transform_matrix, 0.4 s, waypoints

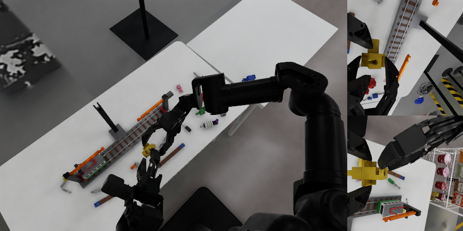R 451 -65 239, 1 79 -62, 99 8 12, 46. L 429 -44 271, 63 -49 -60, -2 -79 62, 45. Camera 242 6 1053, 28 -27 -92, -69 -72 0
right matrix: -0.147 0.989 0.010 0.451 0.613 0.083 0.786 -0.065 0.777 0.121 -0.618 0.239; gripper: 0.046
left matrix: 0.776 -0.021 0.631 0.429 0.377 -0.787 -0.489 -0.044 0.507 0.616 -0.603 0.271; gripper: 0.045

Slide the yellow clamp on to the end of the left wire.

right matrix: -0.147 0.989 0.009 0.451 0.613 0.083 0.786 -0.065 0.776 0.121 -0.619 0.239; gripper: 0.000
left matrix: 0.772 -0.016 0.635 0.441 0.378 -0.792 -0.479 -0.056 0.511 0.610 -0.606 0.253
